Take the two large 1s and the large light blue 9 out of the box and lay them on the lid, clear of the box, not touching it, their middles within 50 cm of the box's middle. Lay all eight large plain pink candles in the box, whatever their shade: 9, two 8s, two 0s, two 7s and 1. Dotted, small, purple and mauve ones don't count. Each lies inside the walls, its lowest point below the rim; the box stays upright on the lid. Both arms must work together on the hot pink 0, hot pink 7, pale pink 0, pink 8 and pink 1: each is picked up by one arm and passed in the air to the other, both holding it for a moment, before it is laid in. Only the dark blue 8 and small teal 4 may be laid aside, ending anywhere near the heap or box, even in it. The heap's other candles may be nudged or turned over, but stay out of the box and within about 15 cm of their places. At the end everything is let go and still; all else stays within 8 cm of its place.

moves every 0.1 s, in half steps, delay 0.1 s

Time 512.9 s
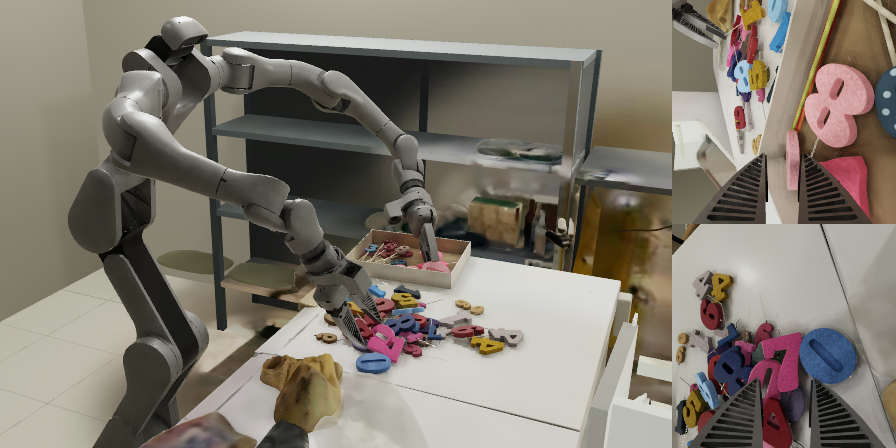C521 R519698607546585524444549433055e403601596 L565700706515550415492586550037e502595791

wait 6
R503504503500500500495 L499498504
R506508503500500500495 L499496507
R506510503500500500492 L499496510
R504508498500500500492 L499498507
R503508500500500500492 L498498509
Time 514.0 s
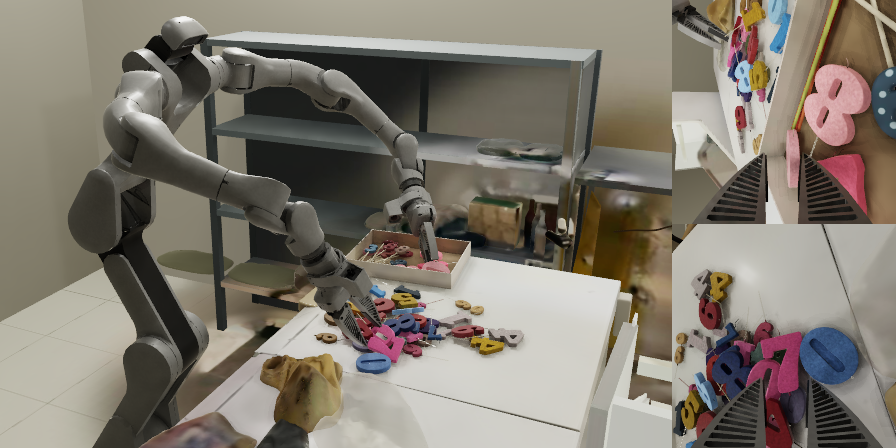C521 R520699608546585524444549434044e404601596 L565699708515550415493587550037e501594792

R504510501499500501492 L498498509
R504512501499500501492 L498498511
R506512500 L498498511
R506512500 L498498511
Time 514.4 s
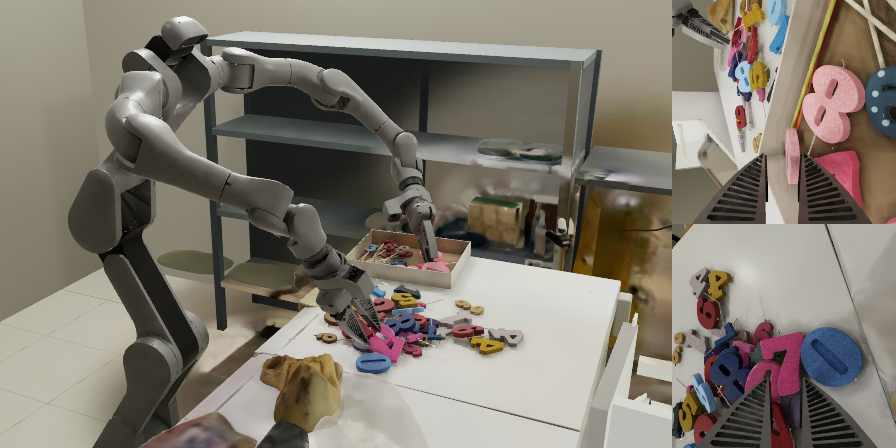C521 R520701608546586524444549433032e405602597 L565699709515550415493587550037e501594793

R506512500 L495498512
R504512501 L493498510
R504512501 L493498510
R506510500 L493498510
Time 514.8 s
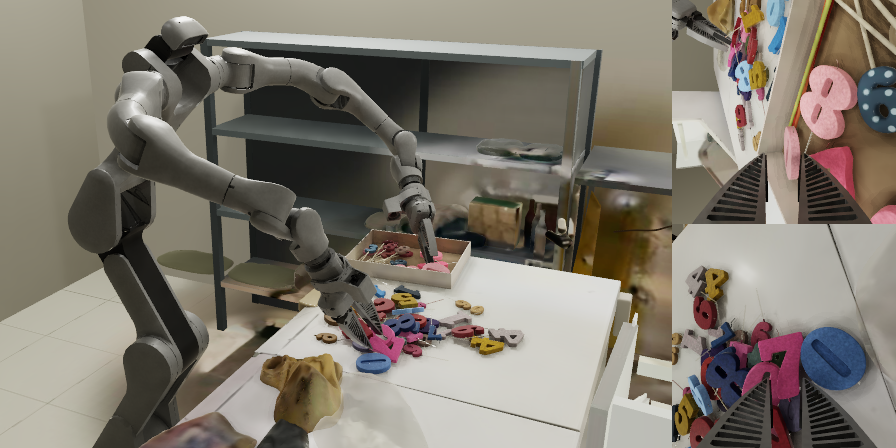C521 R521703609546586524444549433032e407603597 L565698711515550415493587550037e501593795

R506510500 L495498512
R504512501 L495498512
R504512501 L495498512
R503508500500500500495 L495500509
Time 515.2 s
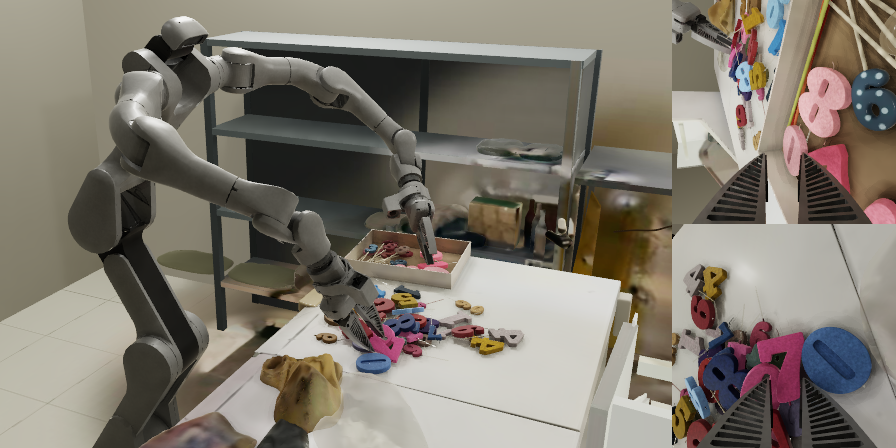C521 R522705610546586524444549433032e408603597 L565698713515550415493587550037e500593796

R503504497500500500495 L494500503
R500502497500500500492 L494502500
R499500499500500500492 L496502502
R499500499500500500492 L496502502
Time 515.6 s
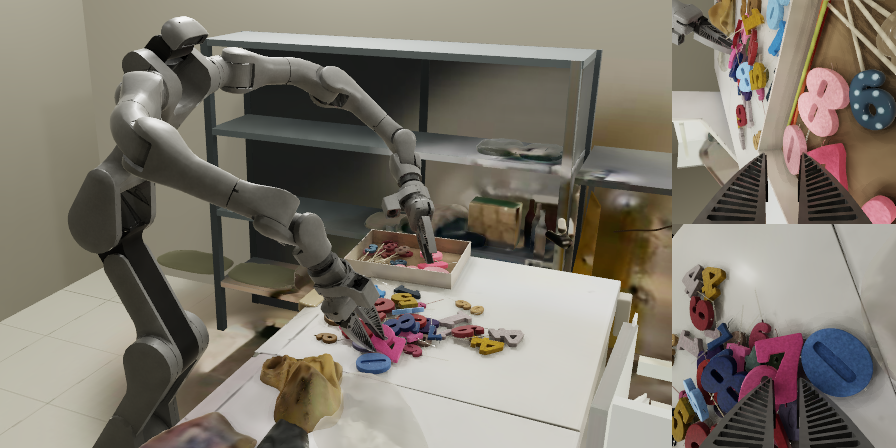C521 R523705609546585524444549434025e408604598 L565697714515550415493587549037e500592796

R500502500500500500495 L496502502
R499502501500500500495 L496502502
R500500500500500500506 L496502502
L496502502
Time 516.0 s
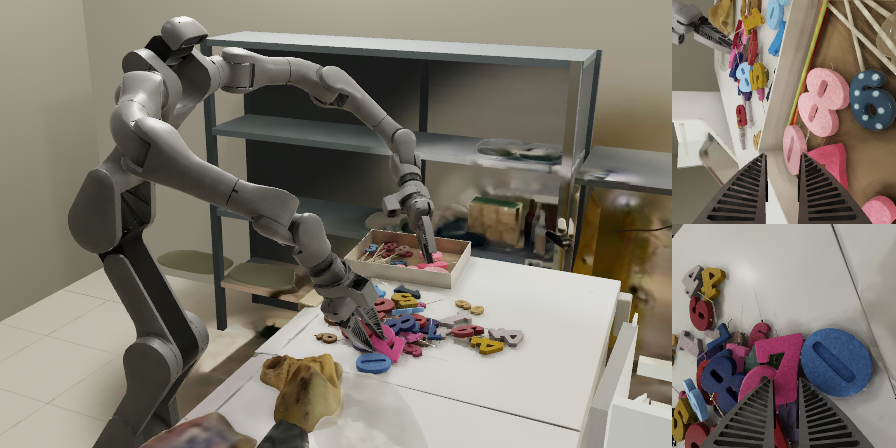C521 R523705609546585524444549434025e408604598 L564697714515550415493587549037e500592796

L496502502
L496502502
L496502502
L496502502
L497502500
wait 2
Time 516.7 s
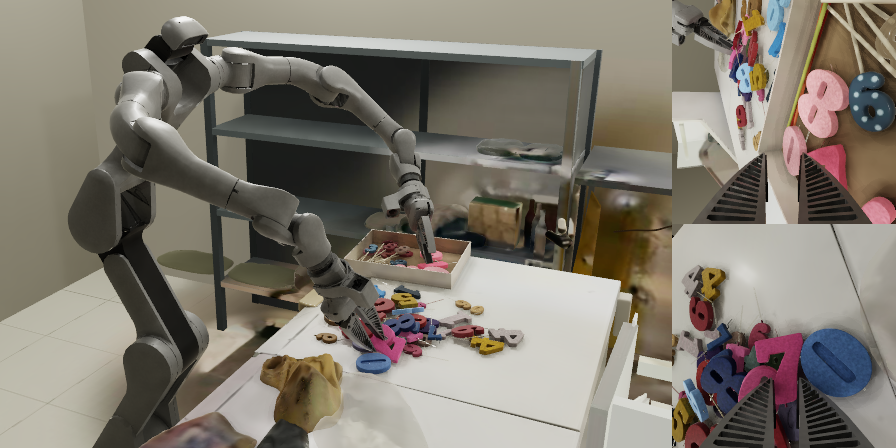C521 R523705609546585524443549434025e408603597 L564697714515550415493587549037e500592797

hold
R499486501 L497478506
R499472501 L496454513
R502446507500498500500 L495434506497502500508
R508424512500496497500 L491430495494504500508
R520416543497486497500 L482428481492506500505
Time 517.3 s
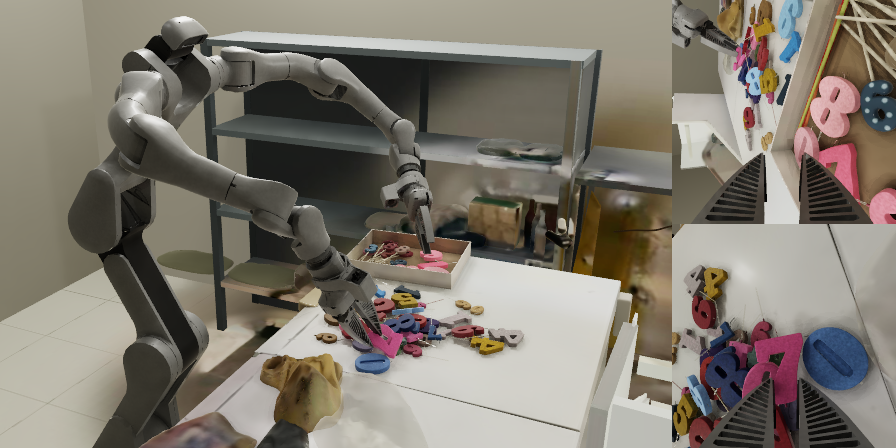C521 R521701609544586524443548433025e407601597 L562689715514550414493587549042e499586801

R529416570496478496500 L476428473490510499500
R534420593494472495500 L473426464489510498500
R534424599491470495500 L471426460489510498500e488486522
R532436592493474496500e542494511 L470440462489510498500e491492519
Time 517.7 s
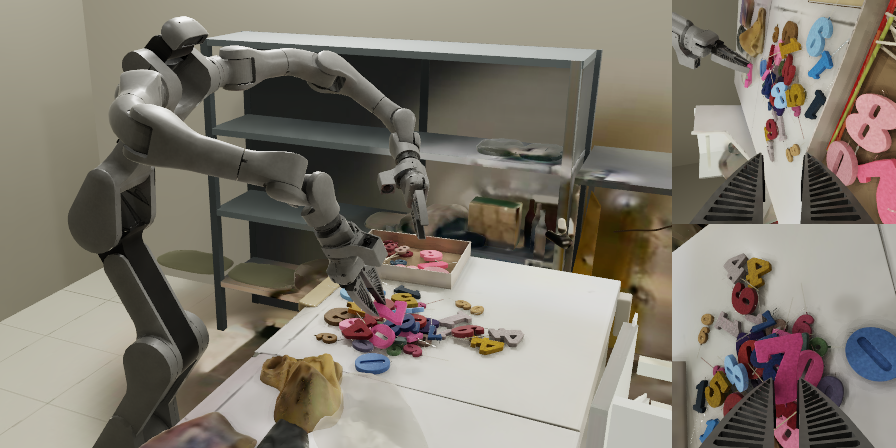C521 R525688621541587526454544423025e411597597 L557675709508544410496590543044e497581805

R529448584496476496500e540500512 L469464469492508500500
R515472579497478500500 L469474469493508502500
R513476577494478500500 L473472464493506499500
R525468577494480497500 L476474459493506499500
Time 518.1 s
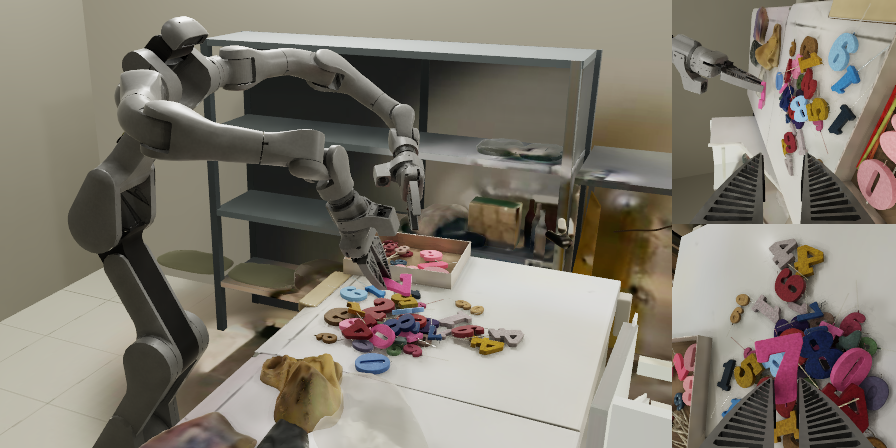C521 R529681636538588528468541415025e419596599 L551668702503539408499592539044e496580807

R525470580496478496500 L480478460493506499500
R525472582496478496500 L488488457493504499500
R526476578494480497500 L494496456
R524478571494480497500e548504528 L495504461
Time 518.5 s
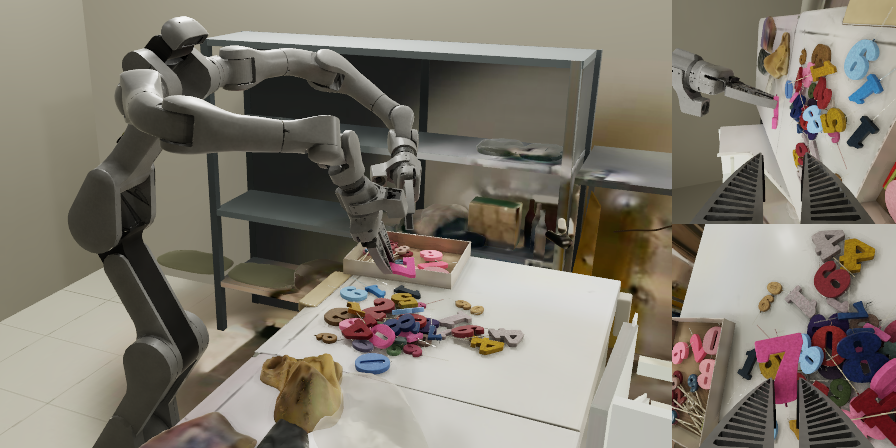C521 R532678651534589530480538410025e427594603 L547665695500535406501594535044e497580805

R518480549496486496500e532508521 L497502473
R509494541497490497500 L499504477
R509496538497490500500 L502504477
R513488539499490499500 L502504477
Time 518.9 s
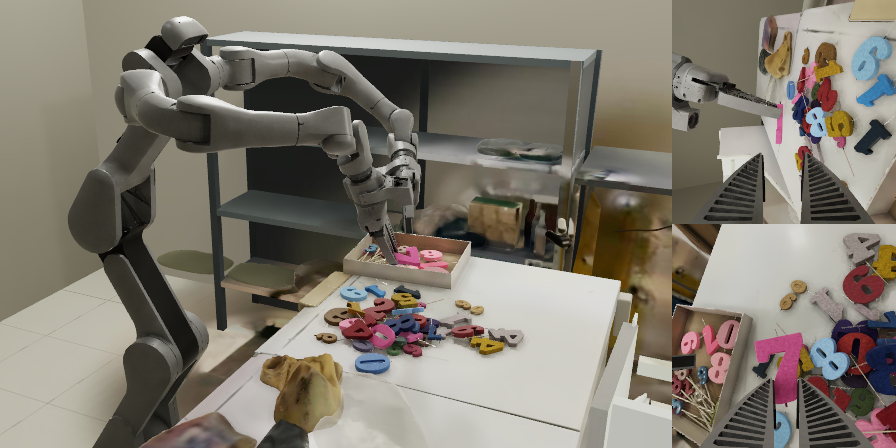C521 R535676660532590530489535407025e434595607 L547666690499535406501594535044e498581803

R513488531497492497500 L502504483e501512499
R512486525497492497500 L502502486e500512500
R511486521499494499500 L501510493
R509486517 L501506493
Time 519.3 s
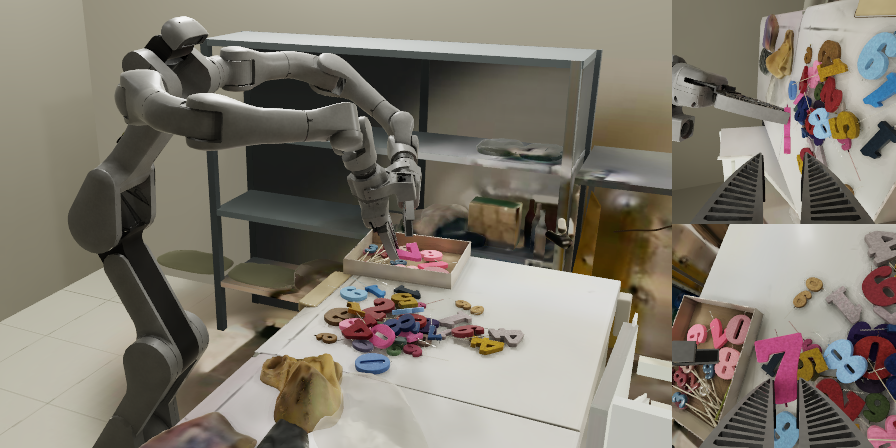C521 R536676666531590530494533406025e438594610 L546667687499535406501594535044e499582802

R509486517500496497500 L504502493
R509486514 L504500493
R509486514 L504500490
R509486514500496497500 L505500491
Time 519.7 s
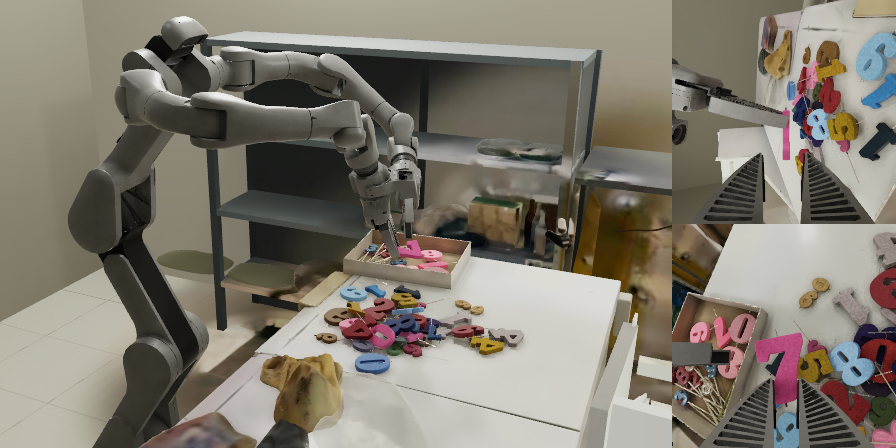C521 R537675668530590530496533406025e440594611 L546668686499535406501594535044e499583801

R509488511 L504500493
R507488507 L507498495
R507486504 L506498497
R507486504 L506498497
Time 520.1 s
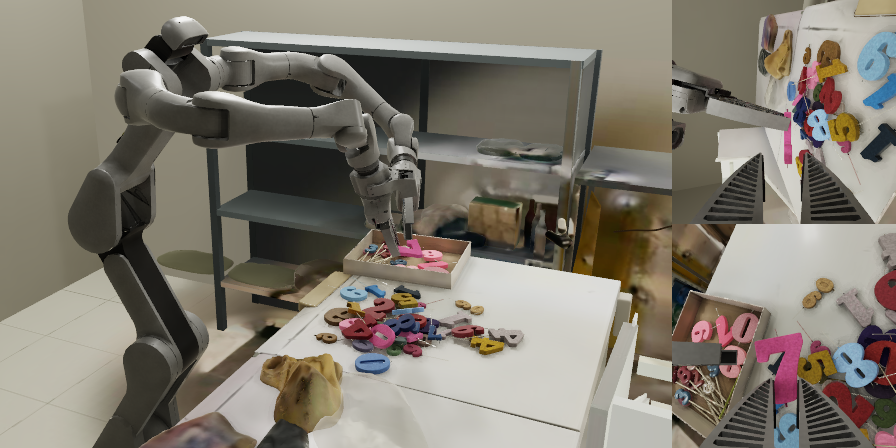C521 R537675669530590530497533405025e441594612 L546668685499535406501594535044e499583801

R507488504 L504498498
R506488503 L504498498
R506488503 L506498497
R507488504 L504498498
R507488504 L504498498
R506488503 L504498498
R506488503 L504498498
R506488503 L504498498
R506488503 L504498498
R506488503
R503492503
R503494503
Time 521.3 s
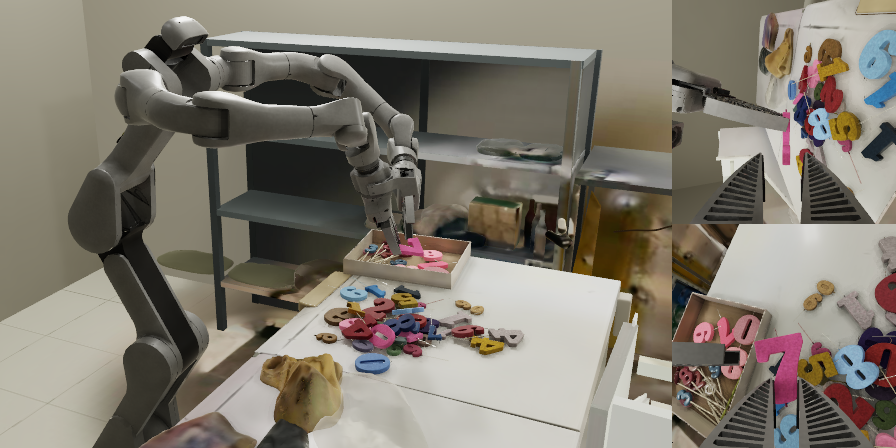C521 R537674669531590531498533406025e441594612 L547668685500534406501594534044e499583801

R501496501
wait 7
L499508483497502497500
L500514467497502494500
L496522469
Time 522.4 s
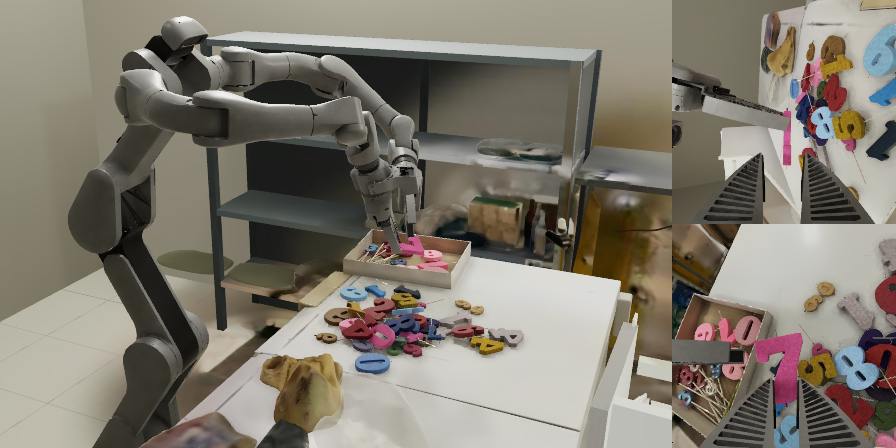C521 R538674670531590531498533406025e441594612 L547668682500533406502594533044e500584799

L495516473500502497500
L496512478
L498510482
L500506489
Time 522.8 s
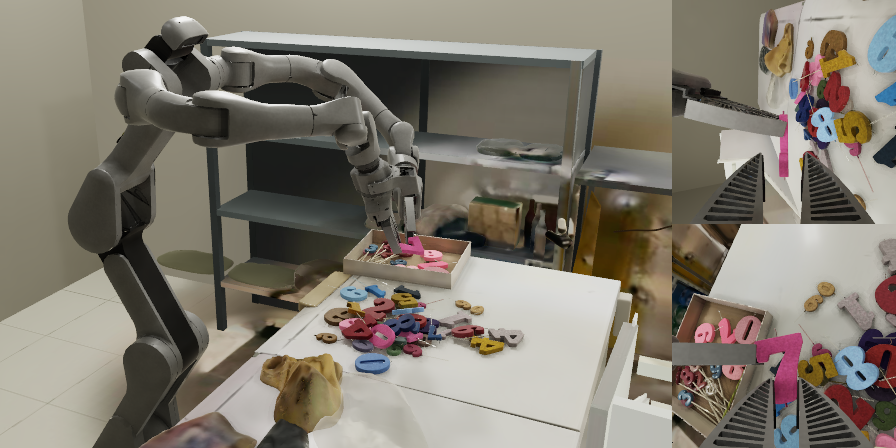C521 R538674670531590531498533406025e441594612 L547671677500533406504594533044e501586796

L500504489
L500504489
L500504489
L501504490
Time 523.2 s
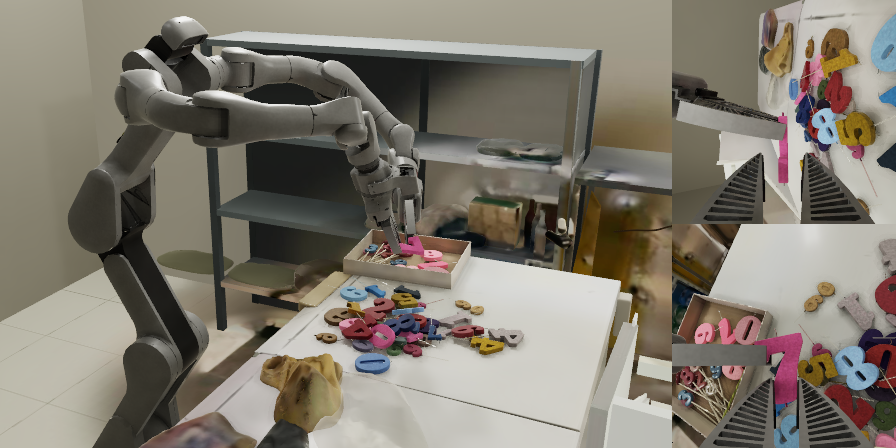C521 R538674670531590531498533406025e441594612 L547671675499533405504594533044e502587794

L501504490
L500504492
L500504494500502500495
L501502499500502500495
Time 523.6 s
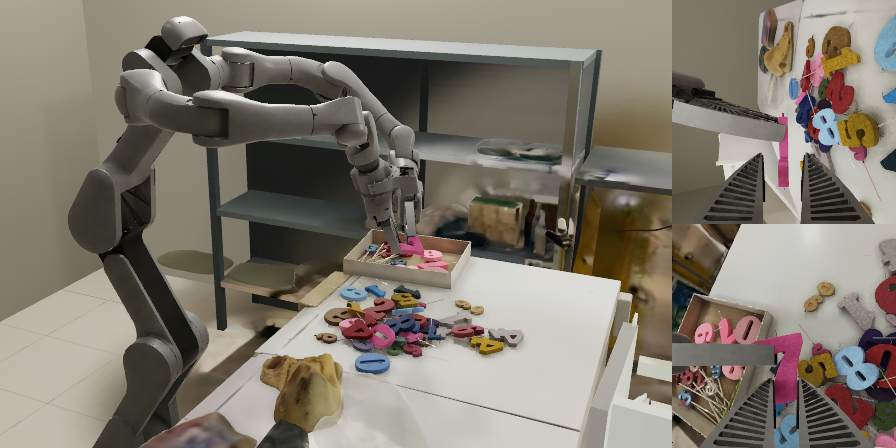C521 R538674670531590531498533406025e441594612 L547672673500533405504594533043e502587793

L497502500500502500492
L494502500500500500492
L494502500500500500492
L496502502500500500492
